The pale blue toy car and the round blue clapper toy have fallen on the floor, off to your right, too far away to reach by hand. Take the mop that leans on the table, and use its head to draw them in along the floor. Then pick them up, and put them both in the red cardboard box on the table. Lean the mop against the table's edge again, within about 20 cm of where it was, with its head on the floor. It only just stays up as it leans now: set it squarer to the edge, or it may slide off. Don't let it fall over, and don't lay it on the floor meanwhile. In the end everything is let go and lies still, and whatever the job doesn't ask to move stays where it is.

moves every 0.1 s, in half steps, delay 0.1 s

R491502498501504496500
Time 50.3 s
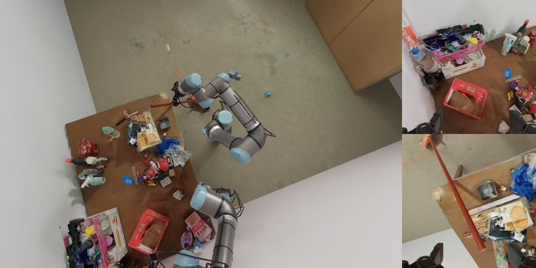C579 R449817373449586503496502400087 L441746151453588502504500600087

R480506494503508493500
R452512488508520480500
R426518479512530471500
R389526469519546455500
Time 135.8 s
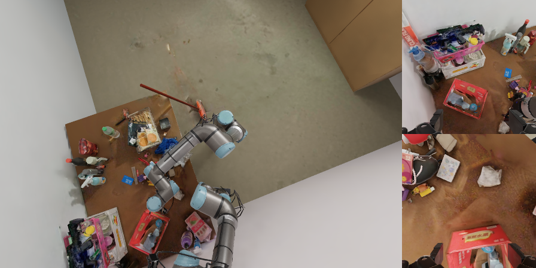C579 R427859198489598483583500445087 L441746151453588502504500600087

hold
hold
hold
hold
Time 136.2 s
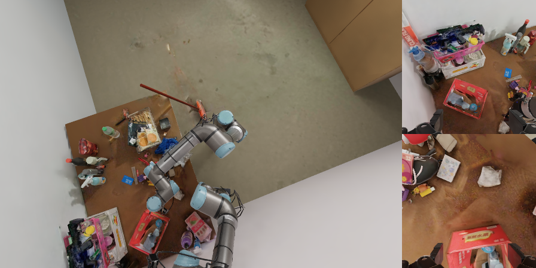C579 R427859198488598483583500445087 L441746151453588502504500600087

hold
hold
hold
hold
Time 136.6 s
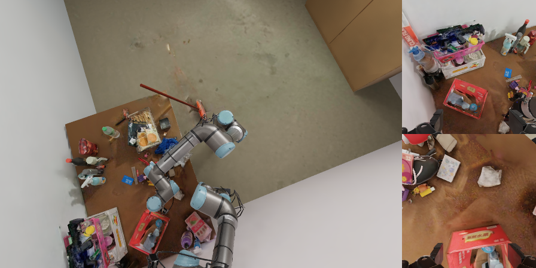C579 R427859198488598483583500445087 L441746151453588502504500600087

done
